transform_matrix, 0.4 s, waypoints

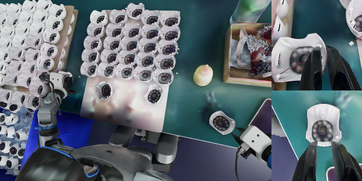R 161 -350 65, 35 59 -72, 85 -53 -1, 19. L 271 329 48, 76 13 -63, 0 -98 -21, 8. Camera 168 -186 709, 12 29 -95, 17 -95 -27
right matrix: 0.388 0.851 0.355 0.161 0.610 -0.526 0.593 -0.350 0.691 -0.014 -0.723 0.065; gripper: 0.019
left matrix: 0.646 -0.004 0.764 0.271 -0.165 -0.977 0.134 0.329 0.745 -0.213 -0.632 0.048; gripper: 0.008

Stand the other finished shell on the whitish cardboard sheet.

right matrix: 0.392 0.852 0.347 0.161 0.612 -0.523 0.593 -0.350 0.687 -0.020 -0.726 0.065; gripper: 0.020
left matrix: 0.582 -0.228 0.781 0.248 -0.313 -0.949 -0.043 0.292 0.751 -0.219 -0.624 0.059; gripper: 0.000
